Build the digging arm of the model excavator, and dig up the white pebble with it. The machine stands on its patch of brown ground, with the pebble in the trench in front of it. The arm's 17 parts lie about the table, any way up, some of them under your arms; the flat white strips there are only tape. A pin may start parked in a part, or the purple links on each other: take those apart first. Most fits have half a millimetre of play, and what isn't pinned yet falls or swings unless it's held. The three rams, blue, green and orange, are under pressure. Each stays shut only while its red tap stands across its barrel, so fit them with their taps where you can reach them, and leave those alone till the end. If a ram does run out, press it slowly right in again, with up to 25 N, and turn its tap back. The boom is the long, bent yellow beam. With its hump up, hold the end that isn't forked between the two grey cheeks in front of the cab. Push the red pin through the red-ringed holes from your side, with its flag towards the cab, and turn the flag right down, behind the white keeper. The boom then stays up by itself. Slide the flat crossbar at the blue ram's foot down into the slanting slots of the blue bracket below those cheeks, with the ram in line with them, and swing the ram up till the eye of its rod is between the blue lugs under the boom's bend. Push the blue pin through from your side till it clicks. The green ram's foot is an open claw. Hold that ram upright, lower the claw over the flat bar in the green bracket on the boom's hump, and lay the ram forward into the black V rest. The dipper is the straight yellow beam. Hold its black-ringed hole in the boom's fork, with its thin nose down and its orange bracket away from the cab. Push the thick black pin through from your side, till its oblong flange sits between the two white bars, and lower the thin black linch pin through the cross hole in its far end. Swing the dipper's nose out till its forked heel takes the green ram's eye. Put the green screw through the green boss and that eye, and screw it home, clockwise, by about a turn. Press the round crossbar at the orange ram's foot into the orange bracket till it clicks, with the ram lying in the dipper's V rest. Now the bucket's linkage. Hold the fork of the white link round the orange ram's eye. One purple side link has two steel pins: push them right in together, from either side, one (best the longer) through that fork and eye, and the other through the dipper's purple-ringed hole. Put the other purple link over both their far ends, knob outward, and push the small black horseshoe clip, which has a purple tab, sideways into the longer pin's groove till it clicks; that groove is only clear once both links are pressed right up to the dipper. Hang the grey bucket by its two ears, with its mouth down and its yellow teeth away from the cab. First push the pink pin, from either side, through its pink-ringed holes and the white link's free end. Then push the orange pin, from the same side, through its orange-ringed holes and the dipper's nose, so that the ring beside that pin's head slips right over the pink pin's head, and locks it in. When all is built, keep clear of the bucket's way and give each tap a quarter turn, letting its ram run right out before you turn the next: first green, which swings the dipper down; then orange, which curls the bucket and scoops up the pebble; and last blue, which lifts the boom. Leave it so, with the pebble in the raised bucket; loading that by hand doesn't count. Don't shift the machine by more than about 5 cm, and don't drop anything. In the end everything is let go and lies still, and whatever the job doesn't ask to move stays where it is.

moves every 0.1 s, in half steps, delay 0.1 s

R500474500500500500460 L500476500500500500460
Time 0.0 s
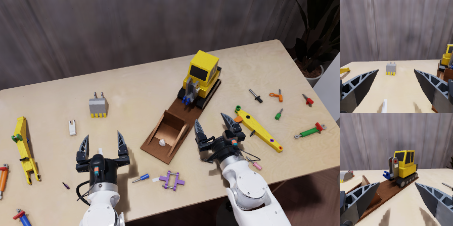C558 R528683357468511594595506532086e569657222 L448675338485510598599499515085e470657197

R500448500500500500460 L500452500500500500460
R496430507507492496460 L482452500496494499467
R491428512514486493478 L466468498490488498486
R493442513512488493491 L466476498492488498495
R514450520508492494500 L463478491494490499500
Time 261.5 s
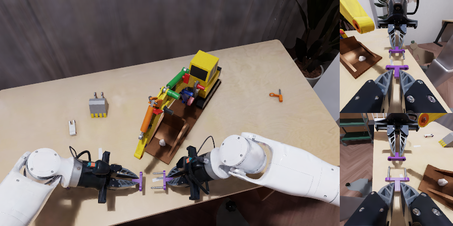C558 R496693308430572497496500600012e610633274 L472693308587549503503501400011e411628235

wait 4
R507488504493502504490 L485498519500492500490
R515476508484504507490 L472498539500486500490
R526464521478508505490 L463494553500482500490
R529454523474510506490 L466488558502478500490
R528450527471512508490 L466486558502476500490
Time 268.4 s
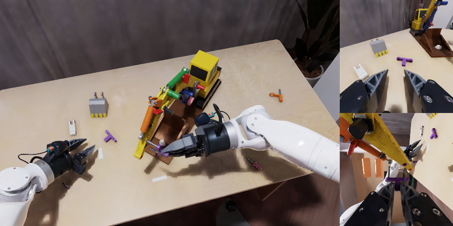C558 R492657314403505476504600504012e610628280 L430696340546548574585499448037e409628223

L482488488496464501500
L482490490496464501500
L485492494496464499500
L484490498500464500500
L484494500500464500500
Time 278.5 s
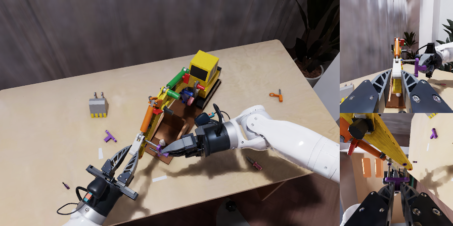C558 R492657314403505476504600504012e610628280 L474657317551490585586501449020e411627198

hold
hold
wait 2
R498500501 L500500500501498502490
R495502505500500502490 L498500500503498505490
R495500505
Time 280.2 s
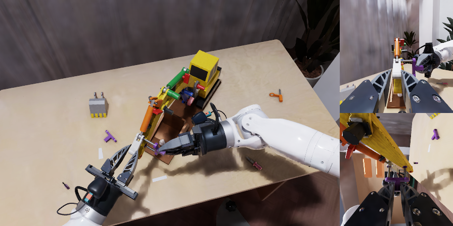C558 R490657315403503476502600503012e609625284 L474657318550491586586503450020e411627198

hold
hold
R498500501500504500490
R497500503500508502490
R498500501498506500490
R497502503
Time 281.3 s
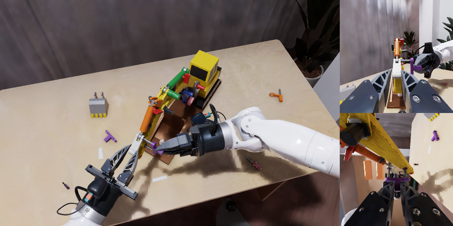C558 R489657315402503480502600502012e609624285 L474657318550491586586503450020e411627198

R497502505
R496502507
R496500507
R497500505
R497500505
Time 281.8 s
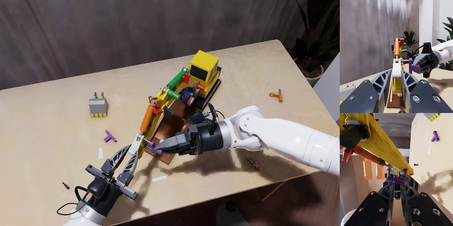C558 R488657316402503479502600502012e608624286 L474657318551491586586503450020e411627198

R495502505e495490511
R495502505e495490511
R497502505
R494500507
R492500508
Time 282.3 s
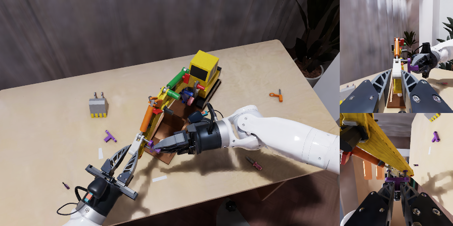C558 R487657317402503479503600502012e607623287 L474657318550491586586503450020e411627198

R492500508
R500500500 L500500500
R500500500 L500500500
hold
hold
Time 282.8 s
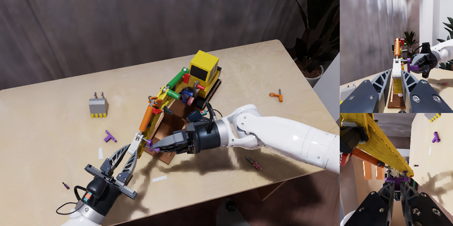C558 R486657317402503479503600502012e607623288 L473657318550491586586503450020e411627198

hold
R495500505
R492500508499502504490 L500498498498502501490
R489500510
R487500511 L505500497
R500500500 L500500500500500500490
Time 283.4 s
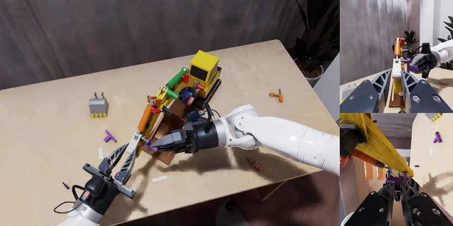C558 R485657318402501480501600502012e606624288 L472657318550492586586504450020e410626198

R500500500
hold
hold
hold
R498498501496504499490 L500500500498504500490
R495496503494508499490 L502500500498508501490
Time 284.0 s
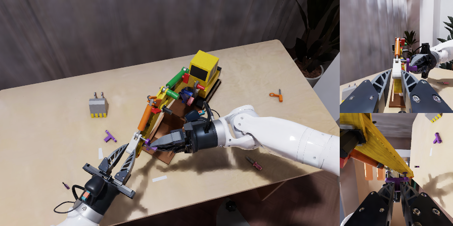C558 R485657318402501481501600501012e605624288 L472657318551492586586503449020e410626198

R492498506496506499490
R490500506 L495500503
R490500506
R492500506
R493500504
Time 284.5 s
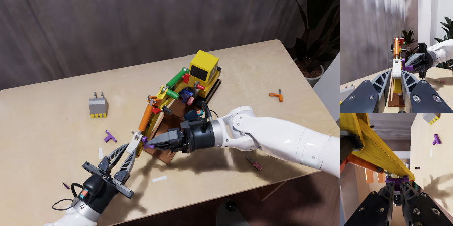C558 R483657319401501484502600498012e605624288 L473657318553493584584504447020e409625199

R493500504
R493500504
R493500504
R497498503
R498500501
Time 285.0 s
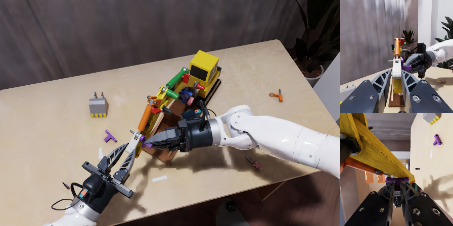C558 R481657320401502484502600498012e604625289 L472657319553493584585504447020e409625199

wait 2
R500500500 L502500499500500500514
L502500499500500500514
L500500500500500500511
L498502501
hold
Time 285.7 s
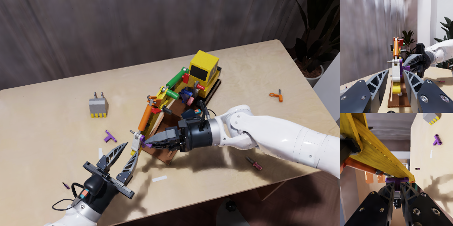C558 R481657320401502484502600498012e604625289 L473656318554493584584504446032e409624199

L498502501
L496502501
L482506481
L466510463498500501500
L450522470485500511500
L441528482477502517500
L436526499475506521500
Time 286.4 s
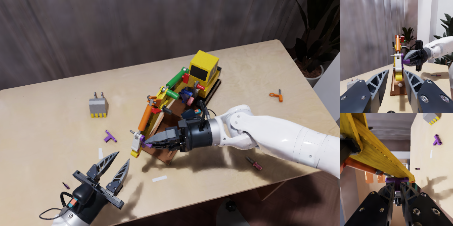C558 R481657320401502484502600499012e604625289 L464660312555503584583504445032e404614198

L440530512472506524500
L438526528474506525500
L442526536472506524500
L442524544474504525500
L447520549474506523500
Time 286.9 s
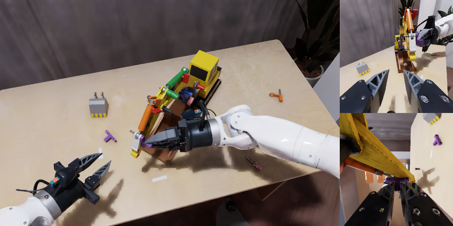C558 R481657320401502484502600499012e604625289 L452669316557536574578505438032e400605203

L454522555474506523500
L458522558477504521500
L466526558477504519500
L468530558477506519500
L476534560478506515500
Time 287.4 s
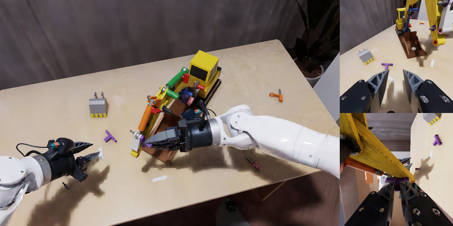C558 R481657320401502484502600499012e604625289 L441678328550565557573504432032e403617214

L480534557480504514500
L491520537490502508500
L496518528492500506500
L494530525490502508500
L500526527490502506500
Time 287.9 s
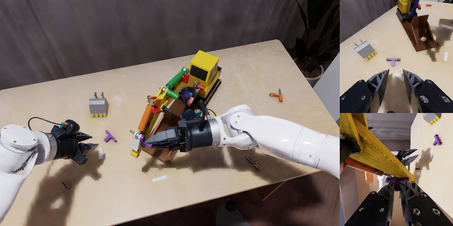C558 R481657320401502484502600499012e604625289 L438686337545577545570502428032e407623230

L497520520493500504500
L502516517
L504516511498500501500
L504514509
L504512509498500501500
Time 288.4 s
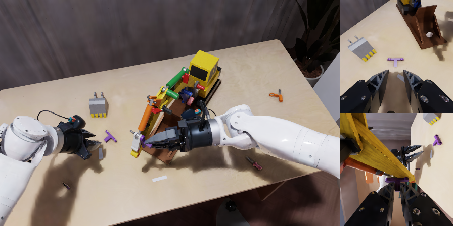C558 R481657320401502484502600499012e604625289 L438691341542581541569501428032e410625237

L504514509
L504514509
L503512507
L501504504
hold
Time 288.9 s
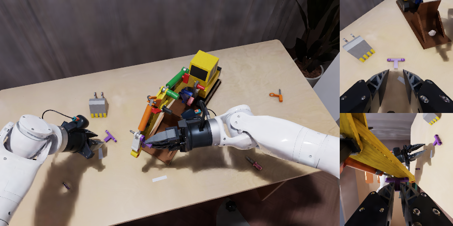C558 R481657320401502484502600499012e604625289 L439694343542581540569500427032e412626240

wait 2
L501506506501500496500
L502512509504500493500
L506516508507500489500
L508518508509500488500
L506520510510498486500
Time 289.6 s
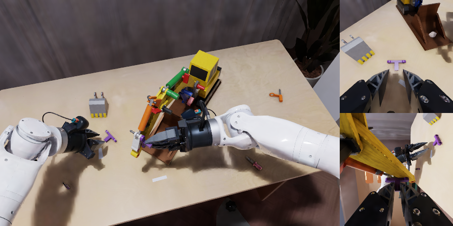C558 R481657320401502484502600499012e604625289 L440696344547577543568500427032e413628240

L506520510510498486500
L509522512506498491500
L515524514
L515518514
L510514511
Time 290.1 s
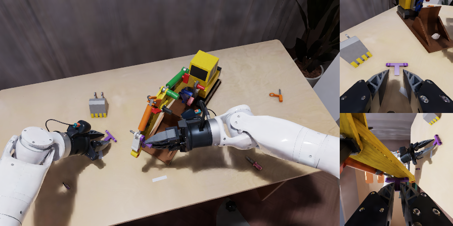C558 R481657320401502484502600499012e604625289 L443702348552571548568499427032e416631242

L504508507
L501504502
L500500500500500500468
L500500500500500500468
L500500500500500500482
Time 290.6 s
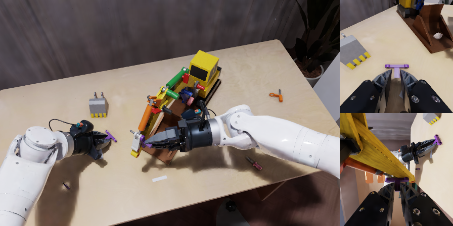C558 R481657320401502484502600499012e604625289 L444703348552571548568499427014e417632243

L500500500500500500490
L500500500500500500490
L500500500500500500490
L501482494
L503464488
L501452486
L501450486
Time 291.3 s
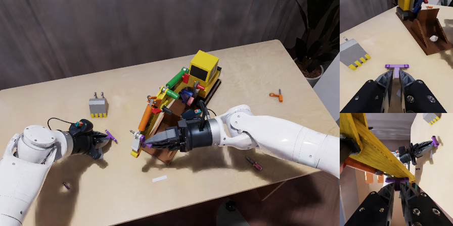C558 R481657320401502484502600499012e604625289 L444698347552571547568498427011e416631241

L500470492
L499490498
hold
hold
hold
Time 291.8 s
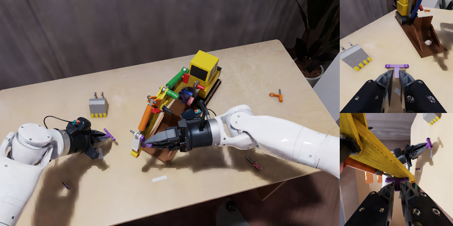C558 R481657320401502484502600499012e604625289 L444694345552571547568499427011e413629238

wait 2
L504488499508506502490
L507478497514512503490
L507472496519516505490
L507470496521518505490
L505468495525520506490
L503466497527522506490
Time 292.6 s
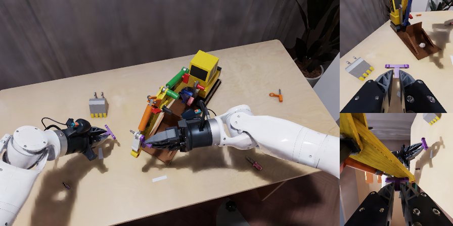C558 R481657320401502484502600499012e604625289 L446687345557564552558513420011e411628234

L501470496527520508490
L503472497529520509490
L503474497529520507490
L503474497529520507490
L501474496531520507490
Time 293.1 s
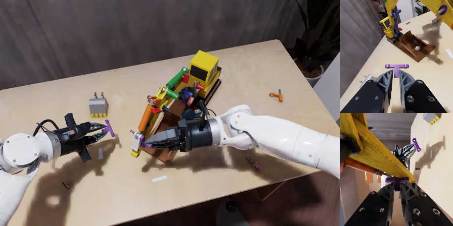C558 R481657320401502484502600499012e604625289 L448678344563553556540539417011e409626231

L503474497531518507490
L500478498529516507490
L503478497529518507490
L501480496531516507490
L501480496531514507490
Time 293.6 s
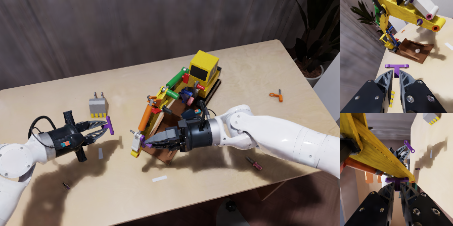C558 R481657320401502484502600499012e604625289 L449671343571540558523565427011e408626229

L503482495532514505490
L503480495532514505490
L507482496532512505490
L512480495534512504490
L514484491532512503490
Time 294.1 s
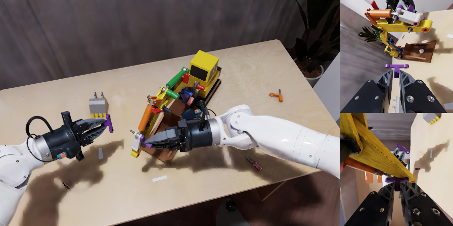C558 R481657320401502484502600499012e604625289 L451664342576526559510586449011e409628227

L512484493532512503490
L516484492534510504490
L519484490534508502490
L526484484533508502490
L527492480532510505490
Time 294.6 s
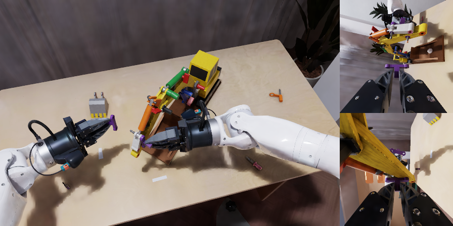C558 R481657320401502484502600499012e604625289 L455659340581509557504598479011e412632226

L531492481528508503490e501502496
L529496482518504500490
L525502481514504503490
L514502491508502502490
L512500495e486480505
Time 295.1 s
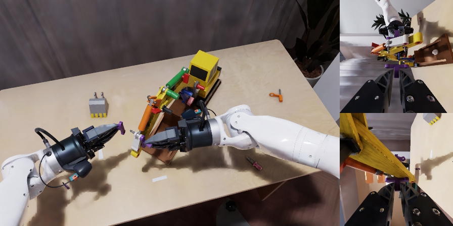C558 R481657320401502484502600499012e604625289 L461657335584500554501600500011e412632225

L514500493e483474504
L515504489501504502490
L517502490
L514502491
L514504491502502500490e490484500
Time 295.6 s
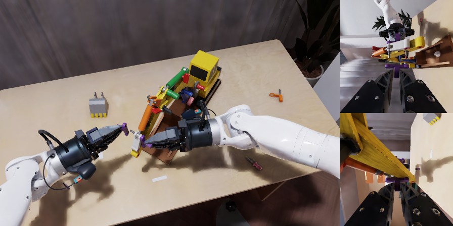C558 R481657320401502484502600499012e604625289 L464656334584498554501600502011e410630225

L508504494e491484504
L503504497
hold
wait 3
L503502497498504501490
R500500500501500502490 L503502495496506501490
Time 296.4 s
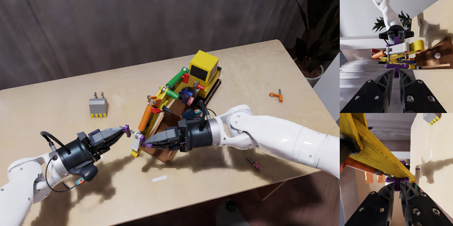C558 R481657320401502484502600499012e604625289 L466656332585498552501600502011e409628225

L503502497497508503490
L503502497497508503490
L504500499e490482514
L504502499e489480512
L501504496
